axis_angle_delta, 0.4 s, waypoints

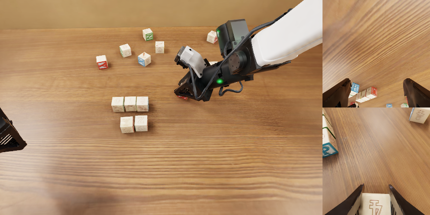R 406 -52 25, 29 69 -66, 91 -40 -2, 30. L 214 292 110, 16 -19 -97, 70 71 -2, 62. Camera 10 9 442, 62 -1 -79, -2 -100 -1

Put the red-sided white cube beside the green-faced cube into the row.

right position: 0.0 0.4 0.1; rotation: 0.66 -0.18 0.73 1.1; gripper: 1.8
left rotation: -0.32 0.52 0.79 0.1; gripper: 6.2
